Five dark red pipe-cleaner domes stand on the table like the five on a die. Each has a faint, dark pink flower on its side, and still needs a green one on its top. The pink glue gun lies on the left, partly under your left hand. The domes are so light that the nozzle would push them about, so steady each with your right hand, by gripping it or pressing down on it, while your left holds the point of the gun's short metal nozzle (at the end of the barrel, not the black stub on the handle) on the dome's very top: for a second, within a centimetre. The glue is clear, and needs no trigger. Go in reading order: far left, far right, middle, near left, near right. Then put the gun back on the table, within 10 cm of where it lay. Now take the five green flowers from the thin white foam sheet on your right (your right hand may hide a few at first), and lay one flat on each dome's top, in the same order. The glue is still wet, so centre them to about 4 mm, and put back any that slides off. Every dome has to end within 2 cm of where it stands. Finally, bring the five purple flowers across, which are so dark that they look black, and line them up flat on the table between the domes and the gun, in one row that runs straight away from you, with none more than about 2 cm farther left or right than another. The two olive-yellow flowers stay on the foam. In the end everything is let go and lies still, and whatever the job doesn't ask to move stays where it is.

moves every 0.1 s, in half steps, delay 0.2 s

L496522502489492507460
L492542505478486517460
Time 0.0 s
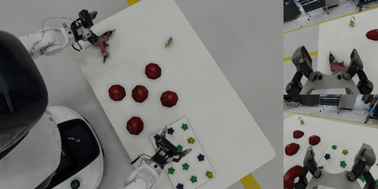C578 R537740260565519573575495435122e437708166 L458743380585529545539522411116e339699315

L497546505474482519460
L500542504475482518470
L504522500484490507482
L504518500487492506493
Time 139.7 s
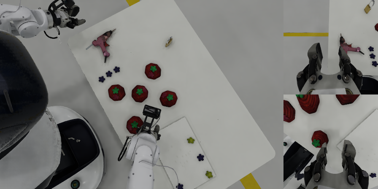C578 R509756264512591539596500470045e489686163 L433738390570557544550505414055e323662341

R529502441
R530502439500504500500
R531502437
R530502439499504502500
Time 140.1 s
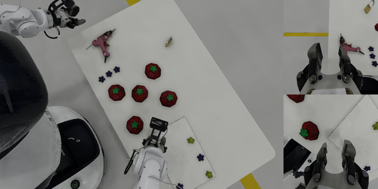C578 R516756252513592538595500468045e488678155 L433738390570557544550505414055e323662341

R531502437e486470468
R533504438
R534508436497504501500
R534510436497506501500
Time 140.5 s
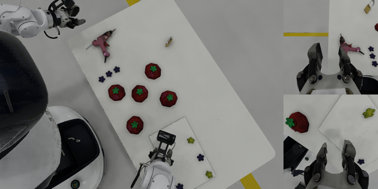C578 R523756239513592537594500467045e486671148 L433738390570557544550505414055e323662341

R531512437
R531516437497504501500
R532520435497506501500
R531522437
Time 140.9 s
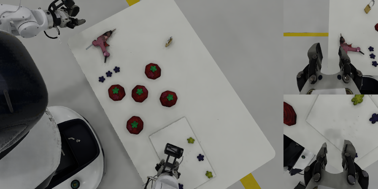C578 R529758227514592536593500464045e485665144 L433738390570557544550505414055e323662341

R531526437499504502500
R528528442
R523526446497504501500
R516522458
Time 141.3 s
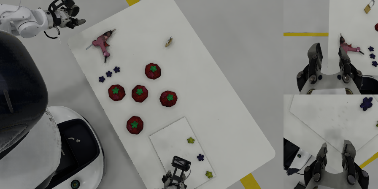C578 R536762216514592536593500463045e485662143 L433738390570557544550505414055e323662341

R511518467
R510516471499504502500
R509514473
R505512480
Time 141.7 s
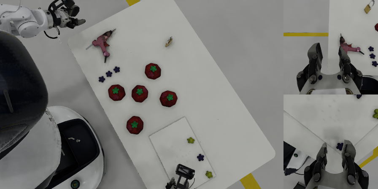C578 R539765210515592535592500461045e484662143 L433738390570557544550505414055e323662341

R503512483
R504510486
R504510486
R503510488
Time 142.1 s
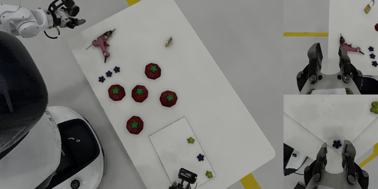C578 R541766207515592535592500461045e484662143 L433738390570557544550505414055e323662341

R500512488
R497510493
R497508498
R496506500
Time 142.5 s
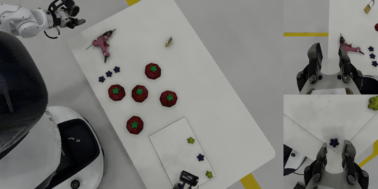C578 R542767205515593535592500460045e484662143 L433738390570557544550505414055e323662341

R496504500
R496504500
R496504500
R497502501
hold
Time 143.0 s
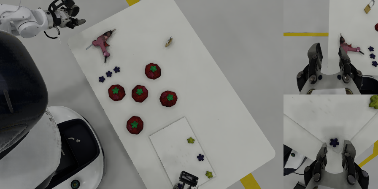C578 R541768205515593535592500461045e484662143 L433738390570557544550505414055e323662341

hold
R499508502
R499514502
R500516500
R501510498
R500510500
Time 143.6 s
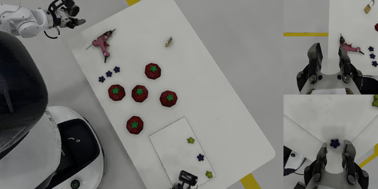C578 R541770205515593535592500460045e484664143 L433738390570557544550505414055e323662341

R502512501
R500508500
R501502498500500500473
R503500499500500500473
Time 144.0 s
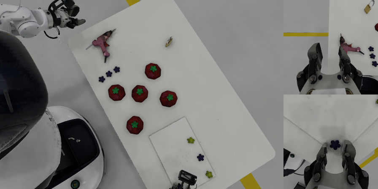C578 R541772205515593535592500460041e484665144 L433738390570557544550505414055e323662341

R500500500500500500482
R500500500500500500489
R500500500500500500489
R500500500500500500489
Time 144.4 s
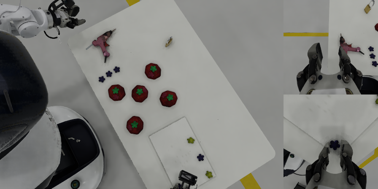C578 R541772205515592535592500460030e484665144 L433738390570557544550505414055e323662341

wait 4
R500486500
R500472500
R491470523
R480474551499498497490
R473476568501494498490
R475474572
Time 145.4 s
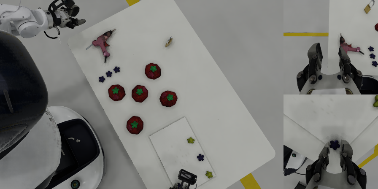C578 R538767211515593534592500461030e484664143 L433738390570557544550505414055e323662341

R476474570503496499490
R476474570
R477476565504498498490
R476474567504496498490
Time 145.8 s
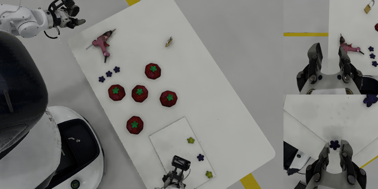C578 R532763224514593535593500463030e485667145 L433738390570557544550505414055e323662341

R474476569
R476476570503496499490
R474480569
R476482567503496499490
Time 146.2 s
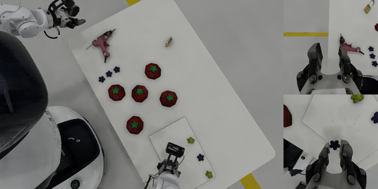C578 R526759237513592536594500465030e486673149 L433738390570557544550505414055e323662341

R473486568
R474488566
R472490569501496498490e499548537
R473490568e497548540
